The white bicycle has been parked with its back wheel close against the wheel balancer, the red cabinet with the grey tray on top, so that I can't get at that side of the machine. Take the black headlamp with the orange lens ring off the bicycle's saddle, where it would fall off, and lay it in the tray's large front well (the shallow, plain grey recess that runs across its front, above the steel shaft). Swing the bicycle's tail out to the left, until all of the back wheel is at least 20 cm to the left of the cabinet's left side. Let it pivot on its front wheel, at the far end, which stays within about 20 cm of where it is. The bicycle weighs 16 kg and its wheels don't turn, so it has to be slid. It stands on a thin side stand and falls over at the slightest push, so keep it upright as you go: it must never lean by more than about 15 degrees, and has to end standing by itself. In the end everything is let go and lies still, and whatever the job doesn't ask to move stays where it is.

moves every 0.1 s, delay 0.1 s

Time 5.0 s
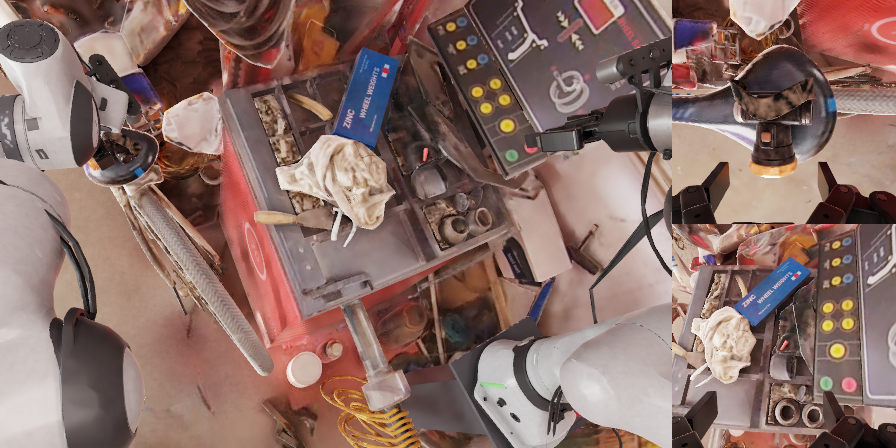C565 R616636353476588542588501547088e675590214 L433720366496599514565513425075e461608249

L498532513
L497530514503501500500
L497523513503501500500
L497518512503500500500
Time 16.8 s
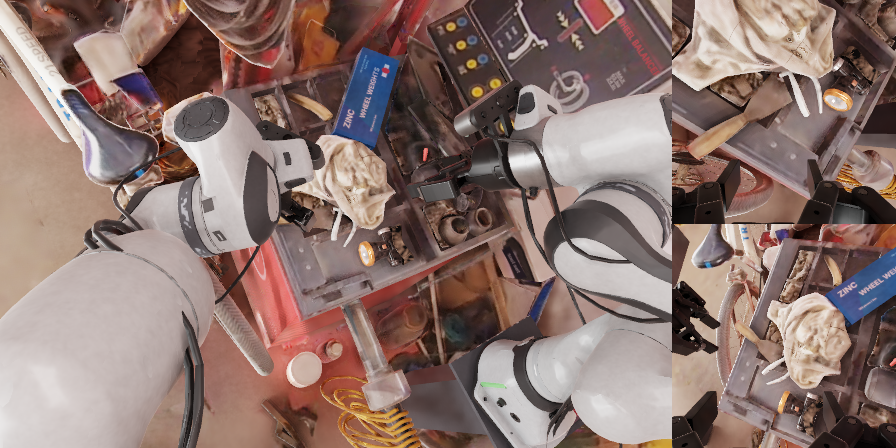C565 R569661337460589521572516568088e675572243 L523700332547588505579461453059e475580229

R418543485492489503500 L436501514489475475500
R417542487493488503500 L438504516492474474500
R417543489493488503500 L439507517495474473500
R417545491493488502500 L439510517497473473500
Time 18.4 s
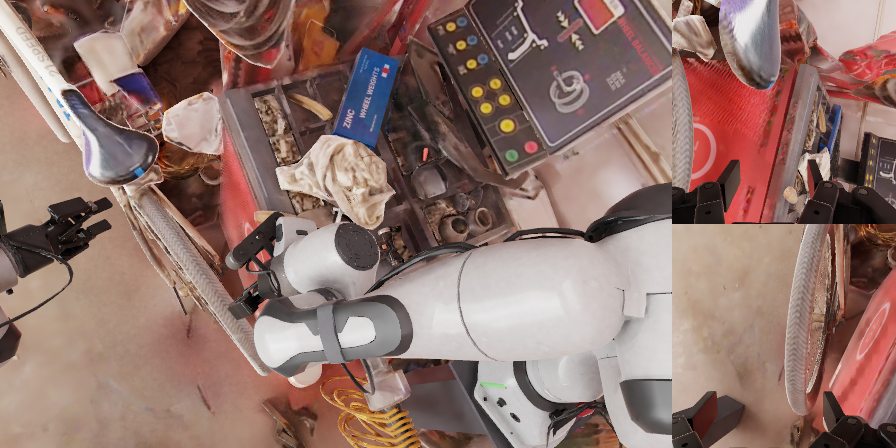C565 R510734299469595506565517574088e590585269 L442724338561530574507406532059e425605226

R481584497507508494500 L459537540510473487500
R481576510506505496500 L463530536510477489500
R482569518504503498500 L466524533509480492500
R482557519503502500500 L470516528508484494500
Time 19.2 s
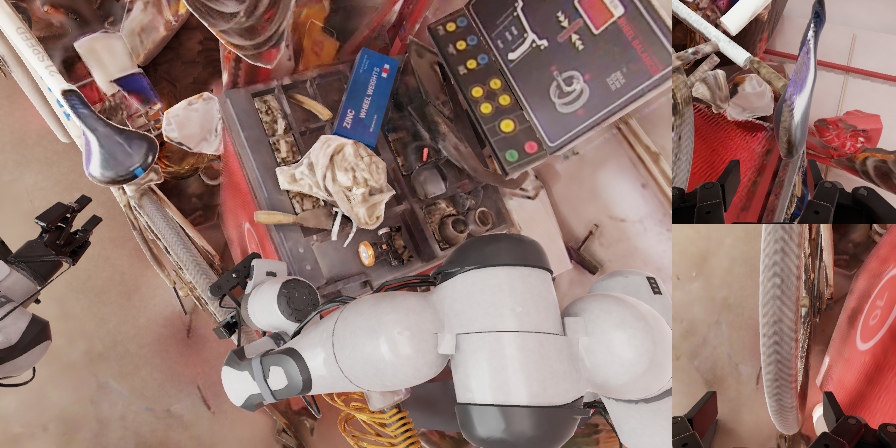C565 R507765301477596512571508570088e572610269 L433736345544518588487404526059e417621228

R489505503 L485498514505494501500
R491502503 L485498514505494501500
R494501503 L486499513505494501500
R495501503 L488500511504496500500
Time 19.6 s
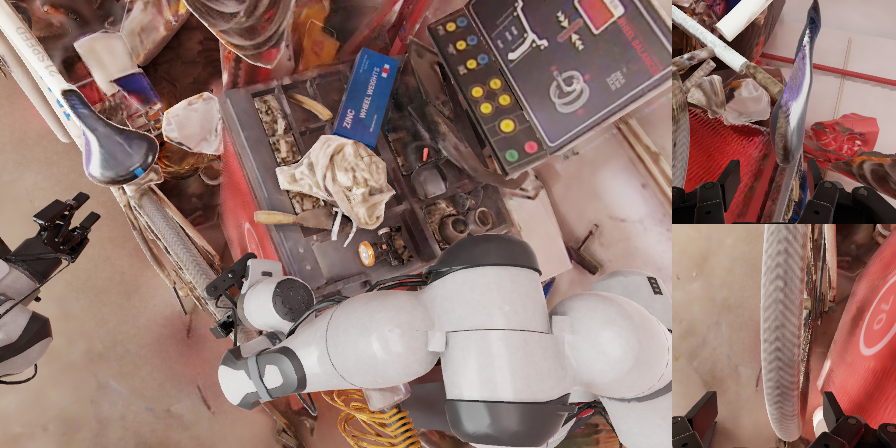C565 R506766301476596512570508571088e571612269 L431735347542516589487404524059e417622228

R495502503 L492501507503497500500
R496502503 L495502504
R497502503 L499501502
R499501503
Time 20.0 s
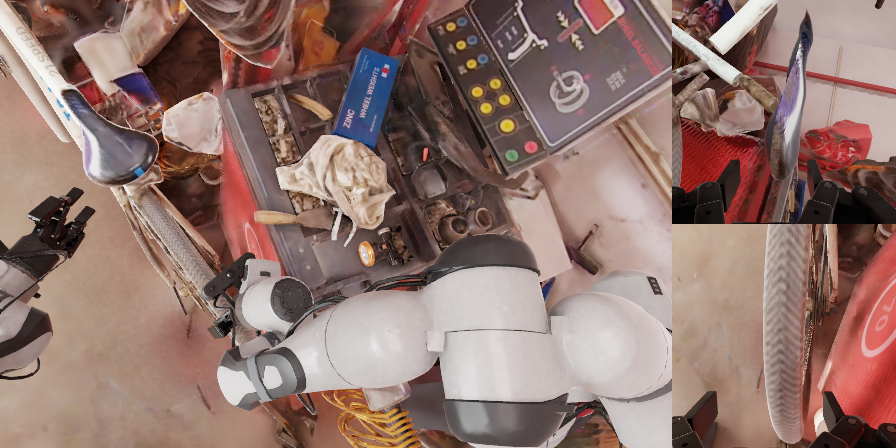C565 R505767302476596513570508571088e571612269 L429736349539514591486403521059e416625228

R500500502 L502498500
L501498499
L501498499
L500499498
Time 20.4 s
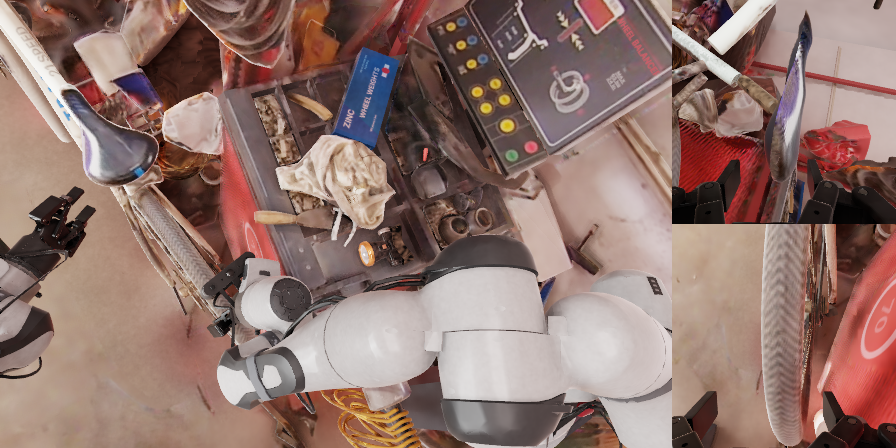C565 R504767302476596513570508571088e571613269 L429736349539513591486403520059e416625228

L500499498
L500499498
L501499498
L500499498
R500504500 L503499504499501500529
R499509501 L506499509499501500529
R498521503 L511499520499501500527
R496532505 L516500530499501500518
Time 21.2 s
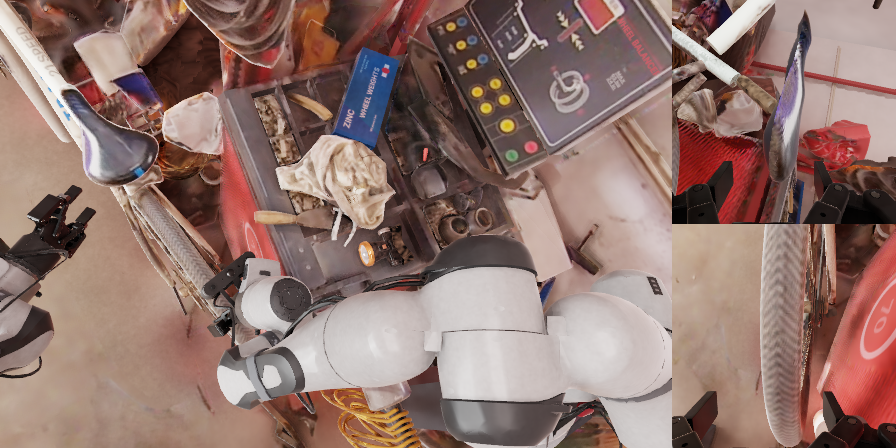C565 R505768303476596513570508571088e570615270 L430735350539513591486403520079e417625229

R495537505 L517503534498500500510
R493538506 L516507534
R491534505 L514511532497499499500
R489530504 L511514530497499499500
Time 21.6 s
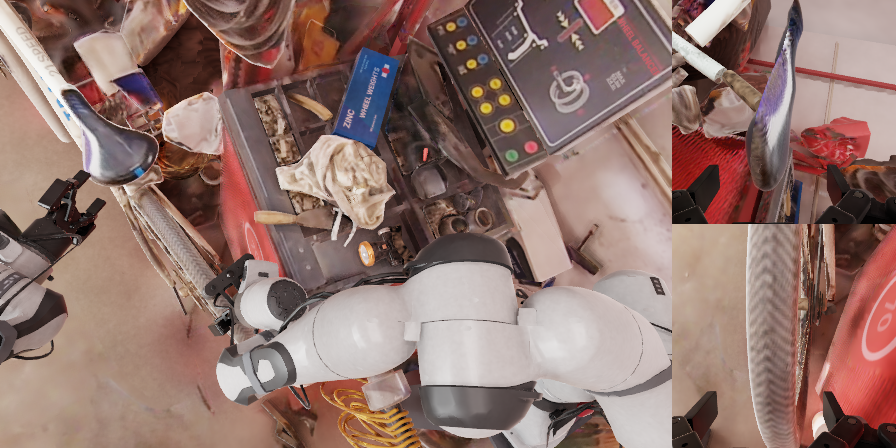C565 R505778305477596513571507570088e568622273 L435733358540513591488403519088e420626232

R488527502 L508515529497499499500
R488525501 L507516529497499498500
R489525501 L505515525497499498500
R489525502 L504515522497499498500
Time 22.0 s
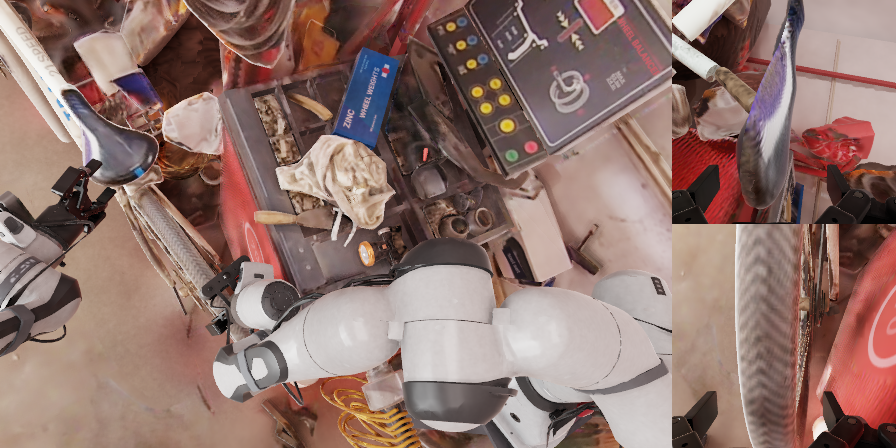C565 R502785305476596514570507571088e566630274 L438734365541513590488403519088e423630236

R491521502 L502513516497498499500
R492517502 L500512511497498499500
R493511502 L499511508497498499500
R494507501 L498510506497499499500
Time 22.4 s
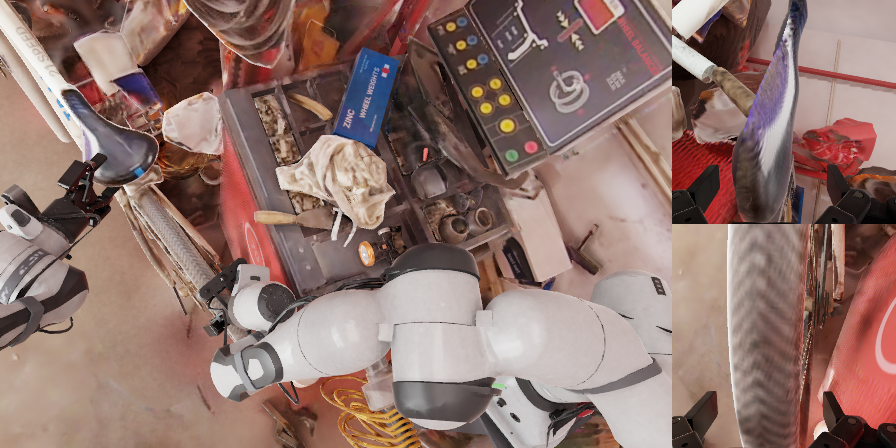C565 R501790306476596514570507571088e565634274 L439735368540513591488403519088e424631237

R495504501 L498510505497499499500
R497502500 L499510505497499499500
R498502500 L500509504
R498502500 L501507504
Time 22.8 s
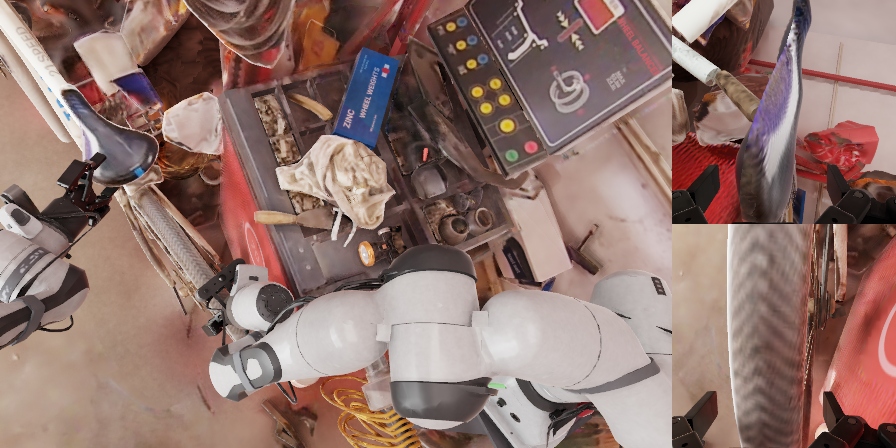C565 R500790306476596514570508571088e565636274 L438737368539514591487403521088e424633238

R499502500 L501504502
hold
hold
hold
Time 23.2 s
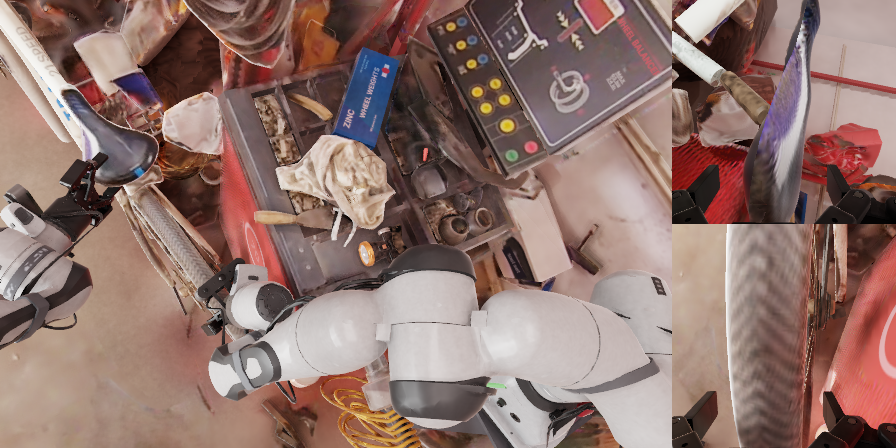C565 R500791306476596514570508571088e565636274 L439738369539515591486403522088e424634238

hold
hold
L500499498
L500499498
L500499498
L500499498
L500499498
L500499498
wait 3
R500499500500500500460 L500499499500500499460
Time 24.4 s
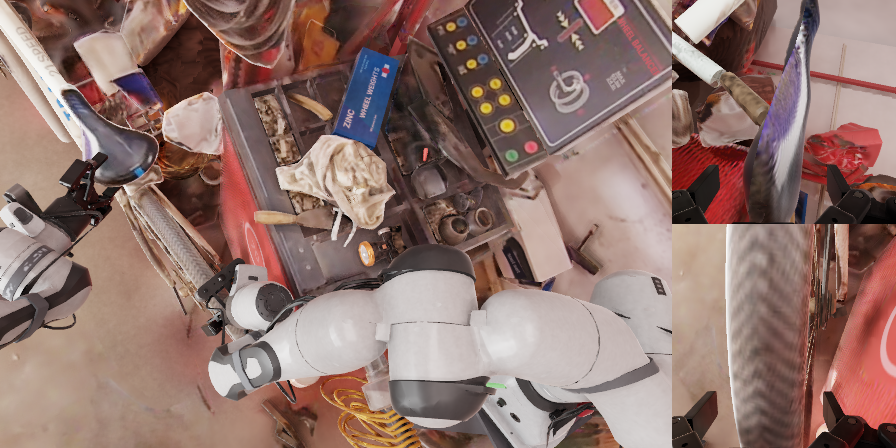C565 R500791306476596513570508571088e565636274 L438738369539515591487403521088e424634238

R500499500500500500460 L501499499500500499460
R500499500500500500460 L501499499500500500460
R500499500500500500460 L501499499500500500460
R500499500500500500460 L501499499500500500460
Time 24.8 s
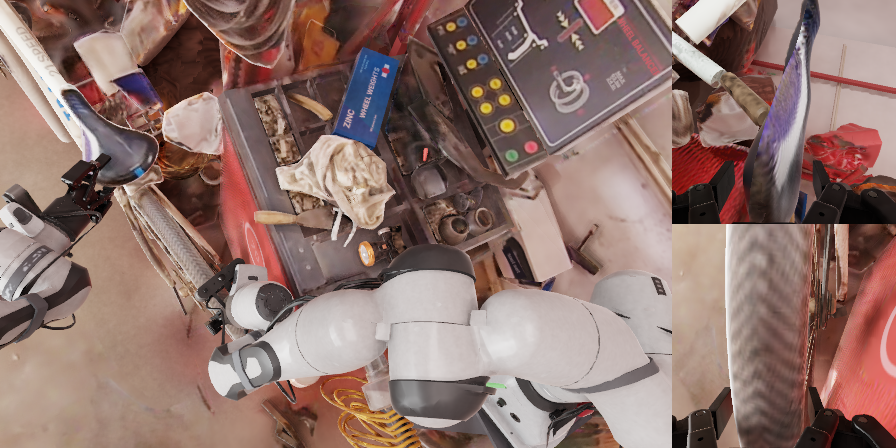C565 R500791306476596513570508571056e565636274 L438738369539515591486403522059e424634238

R500499500500500500460 L502499499500500500460
R499499499500500500460 L501499499500500500460
R499499499500500500460 L501498500501500500460
R499499499500500500460 L501498500501500500460
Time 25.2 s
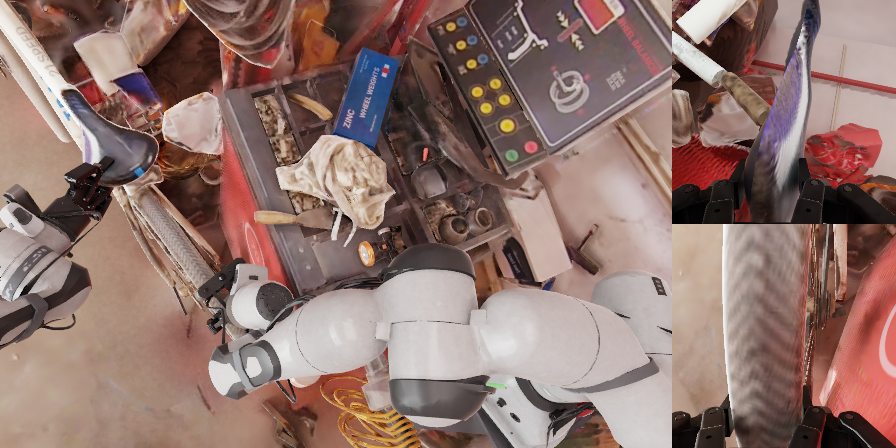C565 R501791306476596513570508571052e565636274 L438738369539515591486403522044e424634238

R499499499 L501498500501500500460
R499499499 L501498500
R499499499 L501498500
R499499499 L501498500
R499499499 L501498500
R499499499 L501498500
R499499499 L501498500
R499499499 L501498500
R499499499 L501498500
R499499499 L501498500
R499499499 L501498500
R499499499 L501498500
R499499499 L501498500
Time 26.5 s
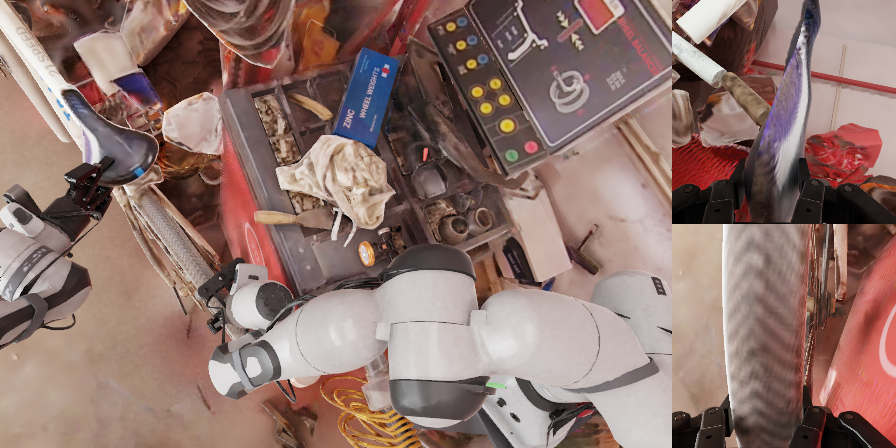C565 R501791306476596513570508571052e565636274 L438738369539515591486403522044e424634238

R499499499 L501498500
R499499499 L501498500
R499499499 L501498500
L501498500
L501498500
R498497500 L498492503
R498496501 L494487507
R496494501 L492480510502499500490
R495492502 L489474514503499500490
R494490503501500501490 L487467517504499500490
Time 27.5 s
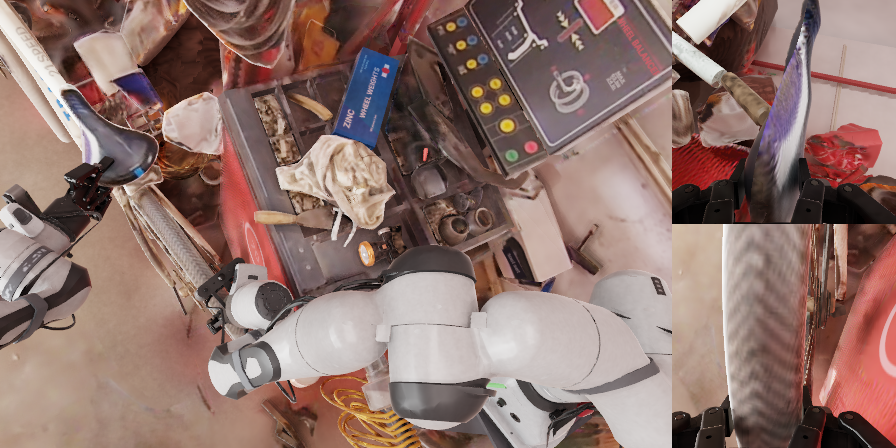C565 R500791306476596513570508571052e565636274 L438738369539515591486403522044e424634238

R492488503 L484460520505499500490
R491486504501500503490 L482453523505498500490
R490484504501500503490e501490503 L479447526506498501490
R488482505501500503490 L477440529507498501490
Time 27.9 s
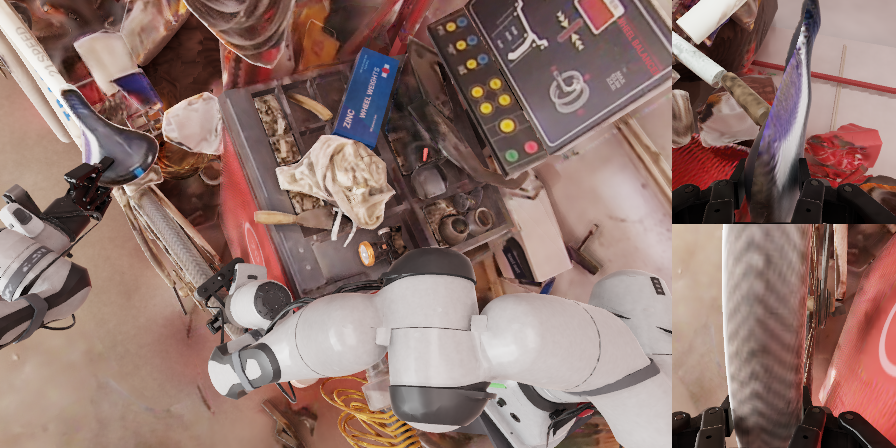C565 R501791306477596513570508571052e565636273 L438738369539515591486403522044e424634238

R487480505501500504490 L474433532508498501490
R486478506502500504490 L472426535509498501490
R484476506502500504490 L470419538510497501490
R482474506502501504490 L467412540510497501490
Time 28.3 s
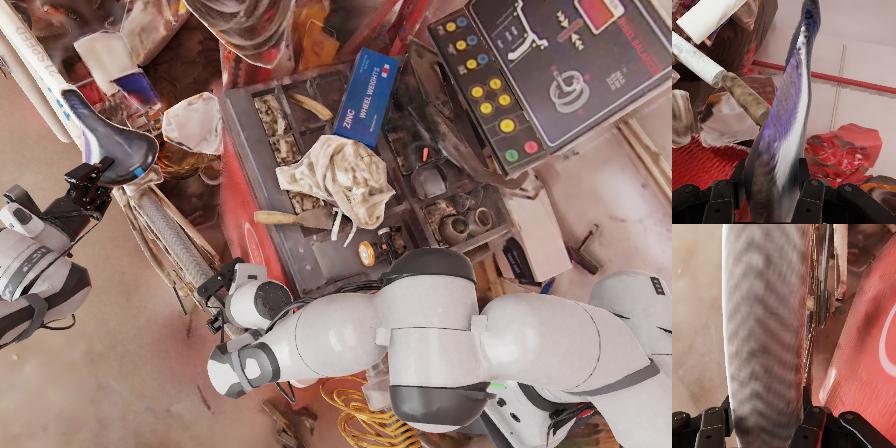C565 R500791306477596513570508571052e565636273 L438738369539515591487403522044e424634238

R480472506502501505490 L464405542511497501490
R478472504502501505490e502485497 L463405541512498500490
R477472503502501505490 L462405540512498500490
R475472502503501504490 L460405538512498499490
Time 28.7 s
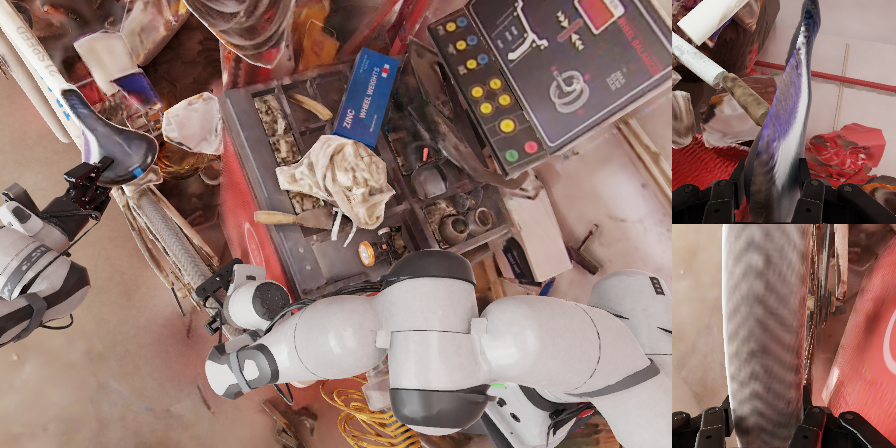C565 R499791305476596512571509570052e565636272 L438738369540517590489403523044e424633238

R500500500500500500490 L500500500500500500490
R500500500 L500500500
R505500504 L505499505
R506500505 L507498506
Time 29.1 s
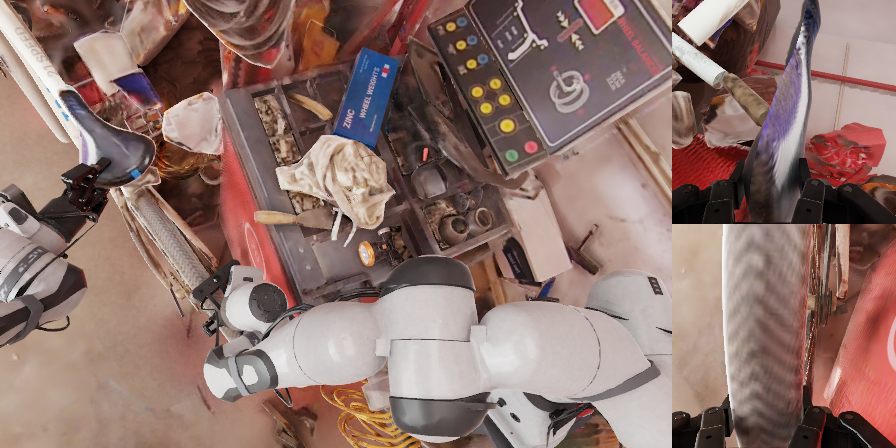C565 R498791304477597511571509570052e565637270 L437738368540517590488403523044e424633238

R507499506e501497511 L508498507
R507499506 L508498507
R507499506 L508498507
R505498507501501501490 L505492510501501499490
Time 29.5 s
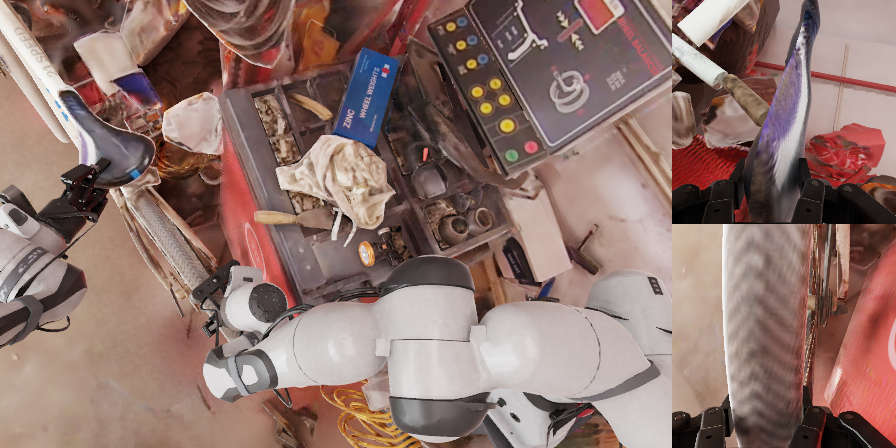C565 R498791304476597511571509570052e565637270 L437738368539517590488403523044e424633238

R503496507502501501490 L502485514502501498490
R502494507 L499479516503501498490
R500492508502501502490 L496472520504501499490
R499490508502501502490 L493466523504501499490
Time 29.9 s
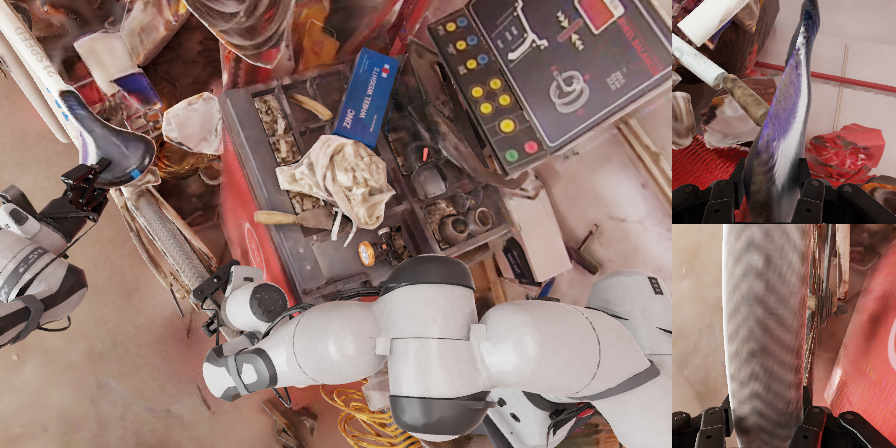C565 R498791304476596511571509570052e565637271 L437738368539516590488403523044e424633238

R497488509502502502490 L491459526505500499490
R496486509502502502490 L488452528506500499490
R494484509503502503490 L485445531507500499490
R493482510503502503490 L483439534508500499490
R491480510503502503490 L480432537509500499490
R490478510503502503490 L478425540509499499490
R489476511503502504490 L475418543510499499490
R486474510503502504490 L472411545511499499490
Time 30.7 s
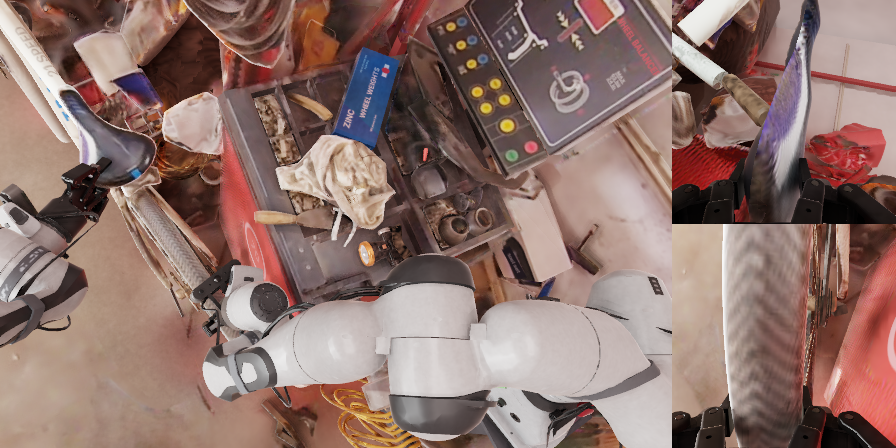C565 R498791304476596512571509570052e565637271 L437738368540517590489403523044e424632238

R483472510503502504490 L469404547512499499490
R481472508503502504490 L467404545513499499490
R479472506503502504490 L466404544513499498490
R475472503503503504490 L463404541514499498490
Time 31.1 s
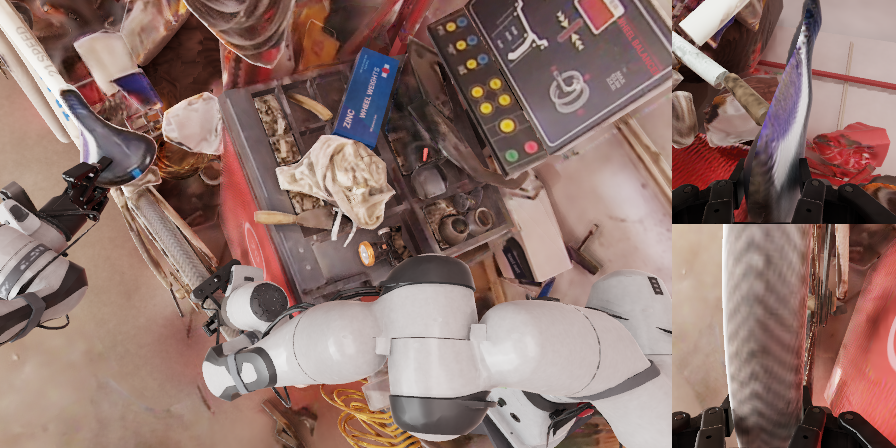C565 R498791304476596511571509570052e565637270 L437738368540519590490404525045e425632239

R472472501503503504490 L460404539514499498490
R469472498503503505490 L458404537514499498490
R500500500500500500490 L500500500500500500490
R500500500 L500500500
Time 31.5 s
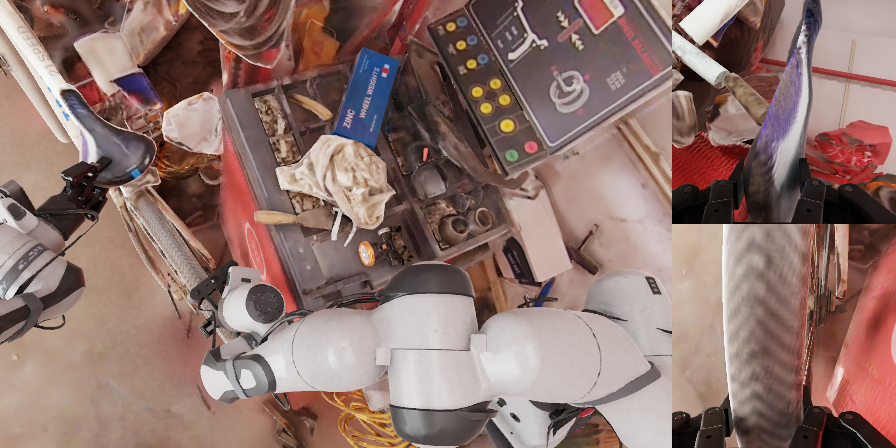C565 R497791303477597511572509569052e565637268 L437738368541519589490404525045e425632239

R505500504 L505499504
R505500504 L505499504
R505500504e500498508 L505499504
R505500504 L505499504
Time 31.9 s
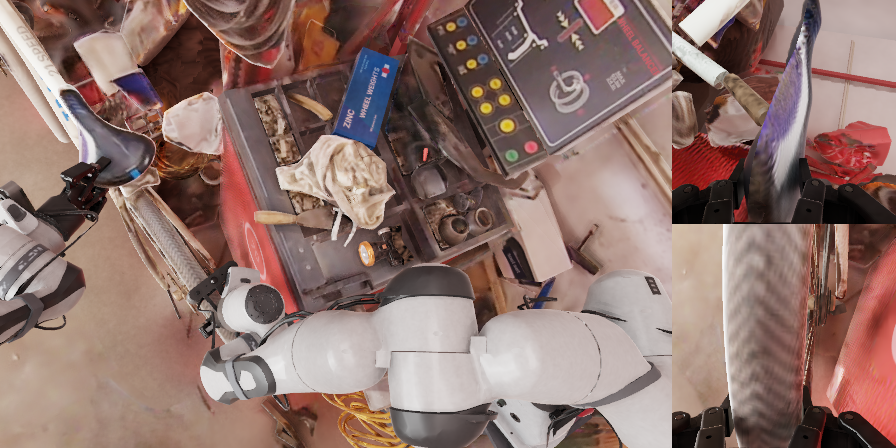C565 R497791303477597511572509569052e565637268 L437738368541519589490404525045e425632239

R505500504 L505499504
R502498504 L501492507502501499490
R500497504501500501490 L497486509504500497490
R498495504 L494479512504500497490
R496493504 L490473514505500497490
R494491504502500502490 L486466517506500497490
R492489504 L483460519507500497490
R491488504502501502490 L480453521508500497490
R489486504503501503490 L476446523509499497490
R487484504503501503490 L473439525510499497490
R485482504504501503490 L470433528511499497490
R484480505504501503490 L467426531512499497490
R483479505504501504490 L465419533512499497490
R481477505504501504490 L463412536513499497490
R479475505504502505490 L460405539514498497490
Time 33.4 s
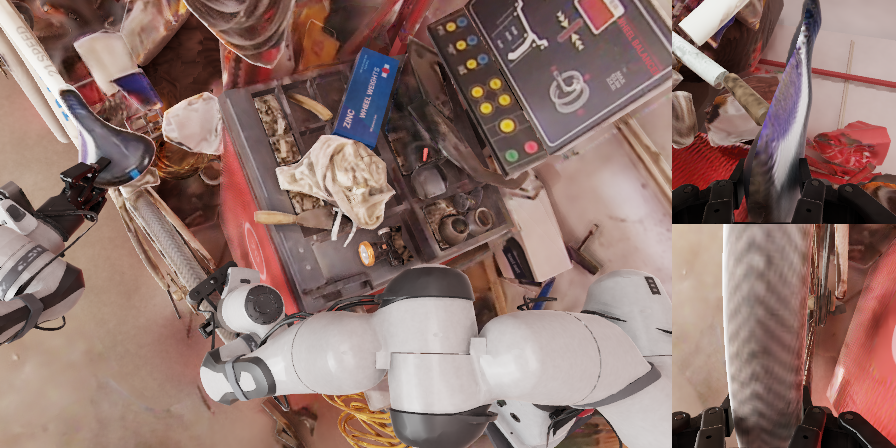C565 R497791303477597511571509569052e565637267 L437738368541519589490404525045e425632239

R476475503504502505490 L458405537514499497490
R474475502504502505490 L457405536514499497490
R471475499504503504490 L455405534514499497490
R470475498504503504490 L453405533514499497490
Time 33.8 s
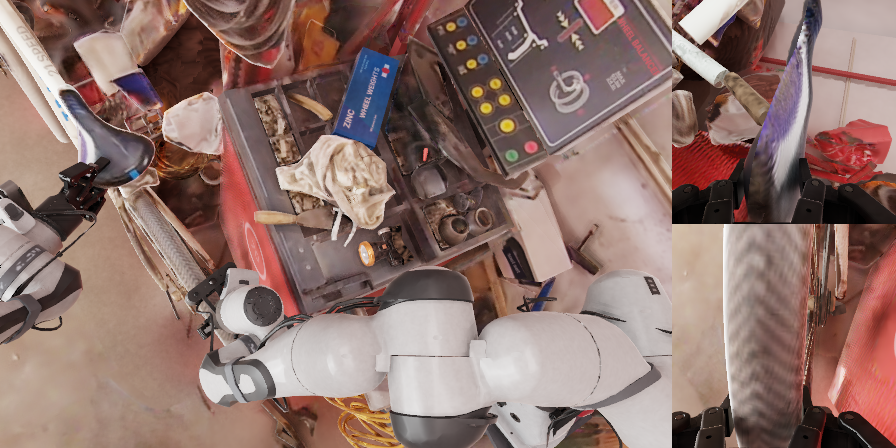C565 R495791302477597512572509568052e565638265 L436738367543520588491404526045e425631239

R467475496504503504490 L451405532515499497490
R466475495504503504490 L450405530515499497490
R500500500500500500490 L500500500500500500490
R500500500 L500500500
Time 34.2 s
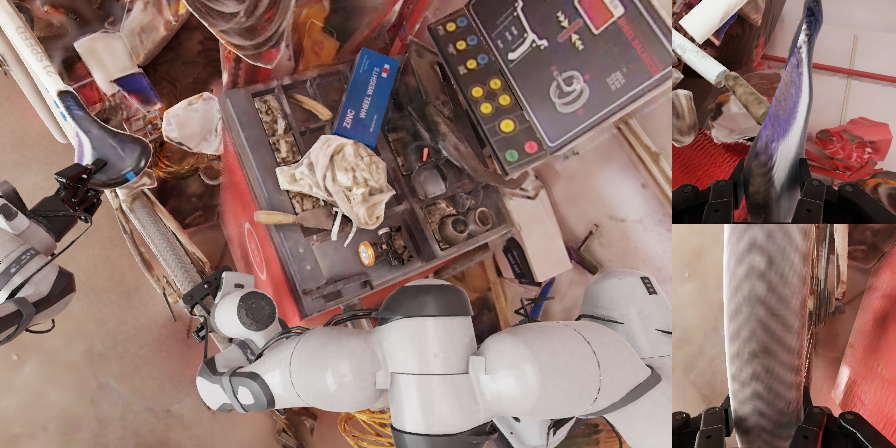C565 R493790300477597512573509568052e565639263 L435738366544519588491404526045e425631238

R505500504 L505499505
R505500504 L505499505
R505500504 L505499505
R504500504 L505499504
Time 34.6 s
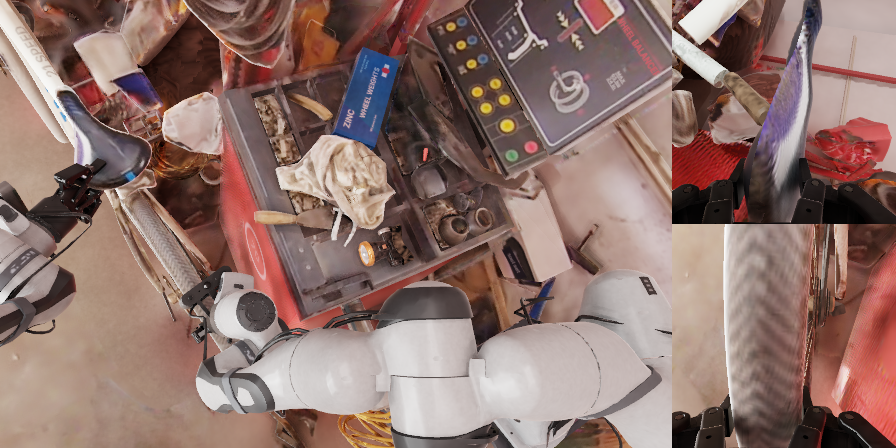C565 R494790301477597512573509568052e565639263 L435738367543519588491404526045e425631239

R504500503 L504499504
R504500503 L504499503
R503500503 L503499503
R503500503 L503499503
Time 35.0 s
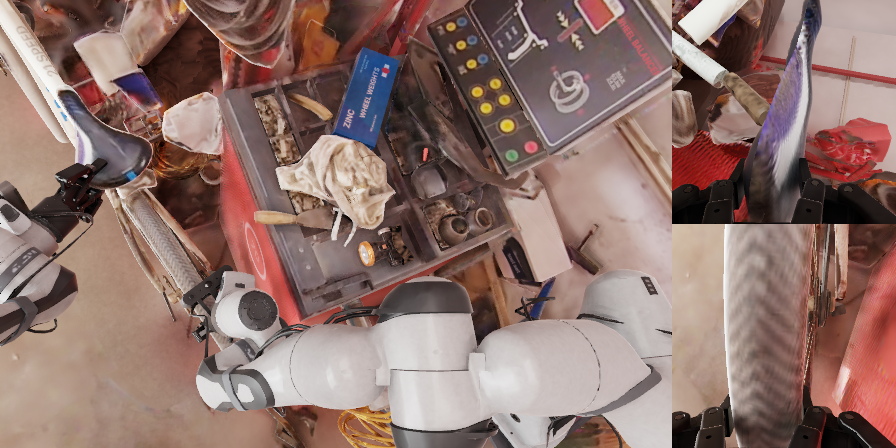C565 R494790301476596512572510568052e565638264 L435738367543519588491404525045e425631239

R503500502 L503499502
R503500502 L503499502
R503500502 L503499502
R503500502500500499528 L502499502
R503500502500500499528 L502499502
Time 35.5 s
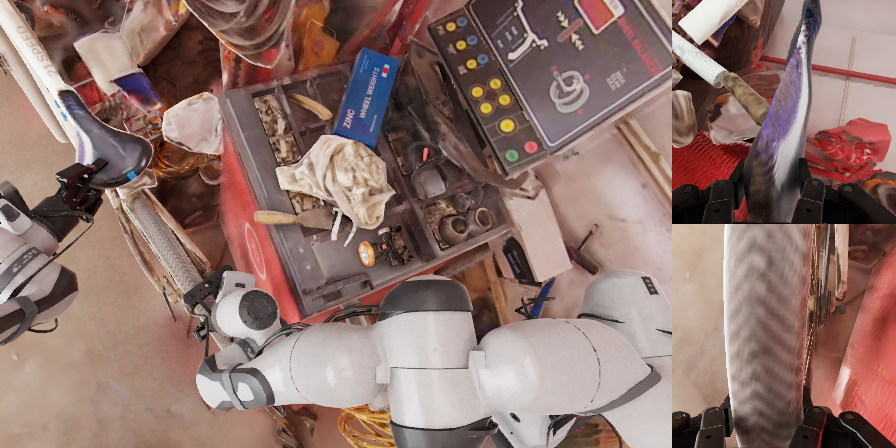C565 R494790301476596512572510568052e565638264 L435738367543519588491404525045e425631239

R503500502500500499528 L502499502
R502500502500500500521 L502499502
R500500501500500500511 L502499502
L502499502
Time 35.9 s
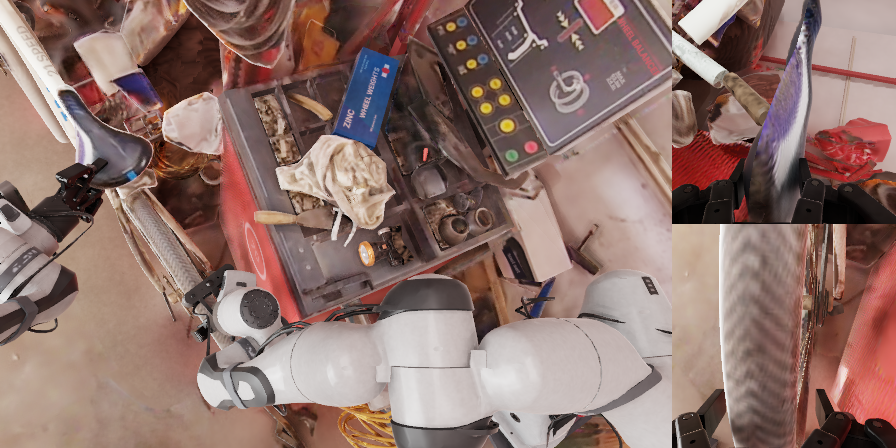C565 R495790302477597512572509569080e565638264 L435738367543519588491404525045e425631239

L502499502
L502499502
L502499502
L502499502
L502499502
L502499502
L502499502
R498500500 L502499502
R497499501501501500500 L501499501
R493497503 L499500499500501499490
R490494505 L497500498501501498490
R486492507501503500500 L494500495
R485491508501503500500 L492500493502500497490
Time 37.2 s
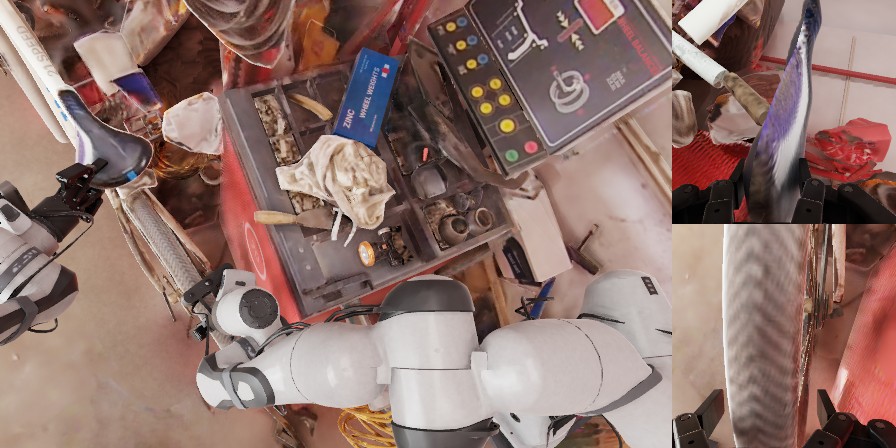C565 R493788303476596513573509568080e565638263 L435738367543519588491404525045e425631239

R485491508501503499500 L490500492503500496490
R486492507 L489501491503500496490
R488495506 L490500492503500496490
R491497504 L492500493503500496490
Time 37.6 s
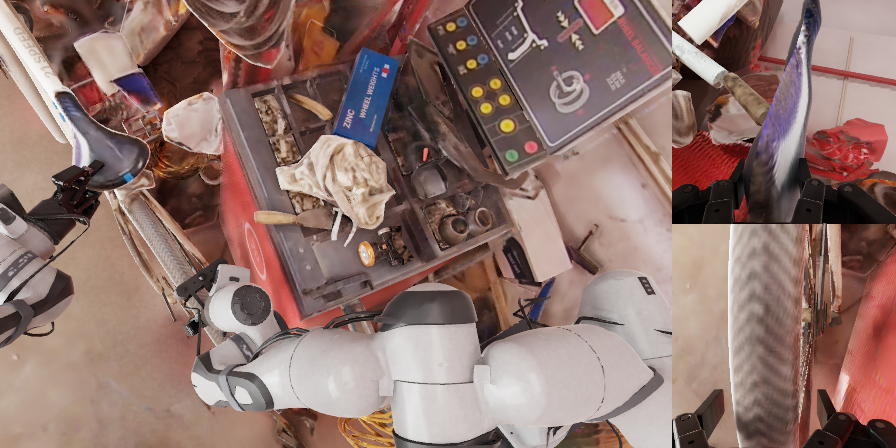C565 R489785304476596514574509566080e566637261 L433738365543517589489404524044e424631238

R494500503 L494500496502500497490
R496501502 L497500498502501497490
R497502502
R498502502
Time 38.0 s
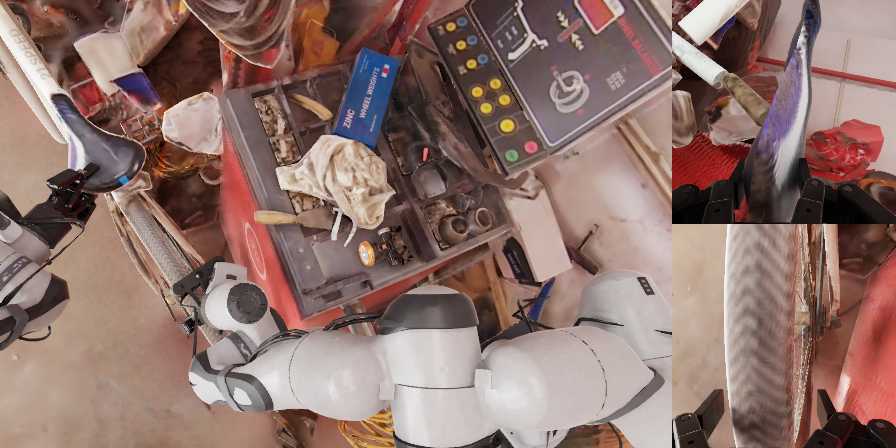C565 R488785305476596514574509566080e566637260 L432738364543516589488403523044e423632237

R498502501
R498502501
R498502501
R498503501
R499504501
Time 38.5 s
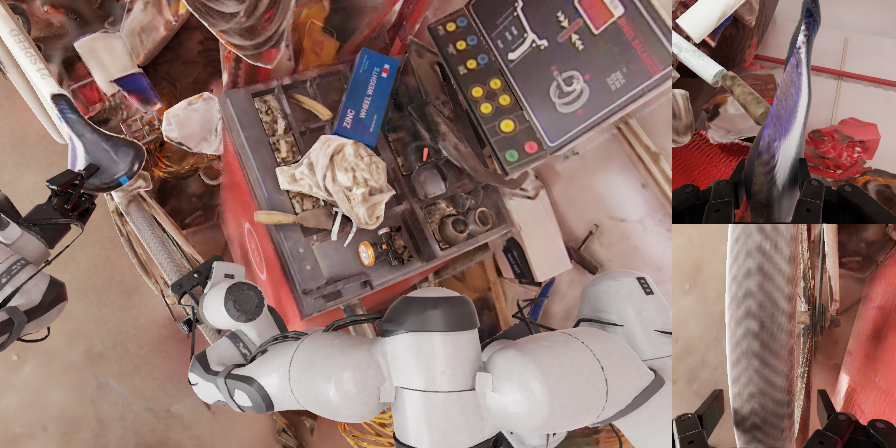C565 R488785305477596514575508566080e566637260 L432738364544514589487403522044e423633237

R499504502
R500504502
R499502501
hold
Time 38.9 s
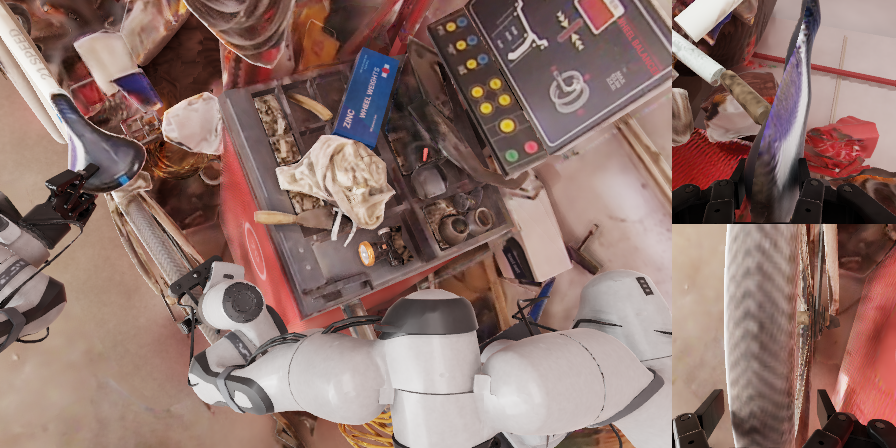C565 R488786305477596514575508566080e566638259 L432738364544514589487403522044e422633237

hold
hold
hold
hold
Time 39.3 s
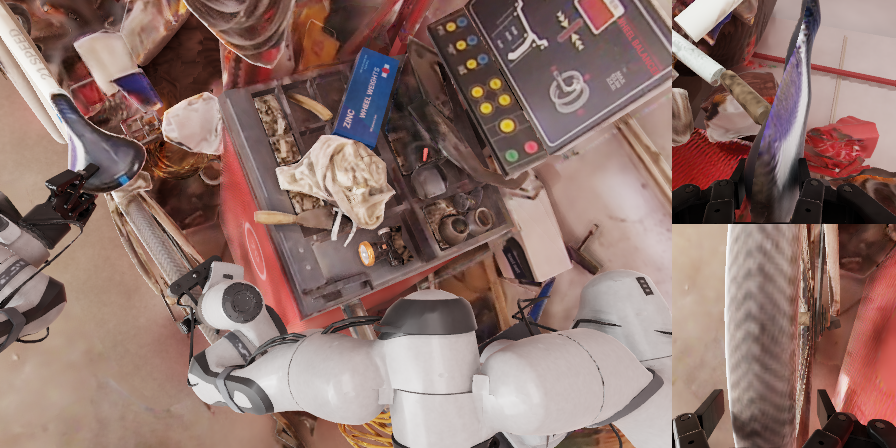C565 R488786305477596514575508566080e566639259 L432738364544514589487403522044e422633237

hold
R499500498501501500460 L498500500499498501490
R496499496502501500460 L497500500
R497500496502501500460 L497500500
R498501496501500500460 L497500500
